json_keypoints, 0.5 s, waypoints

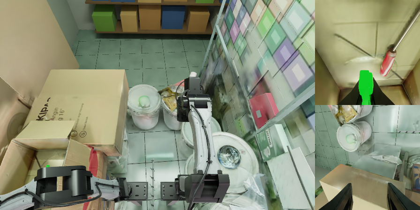R 301 -121 367, 40 9 -91, -91 -1 -41, 43. L -29 473 231, 35 7 -93, -1 100 7, 8. Camera -94 1 1041, 54 -2 -84, -1 -100 2
{"right": {"points": [252.9, -131.3, 476.1, 330.3, -120.5, 379.7, 272.4, -121.2, 353.9]}, "left": {"points": [-71.6, 464.5, 342.9, -29.3, 486.8, 231.9, -28.9, 459.1, 230.0]}}

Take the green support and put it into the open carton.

{"right": {"points": [253.0, -131.4, 476.1, 330.5, -120.5, 379.6, 272.1, -121.2, 353.8]}, "left": {"points": [-79.0, 467.0, 276.7, -35.4, 475.9, 164.8, -35.3, 455.9, 165.1]}}
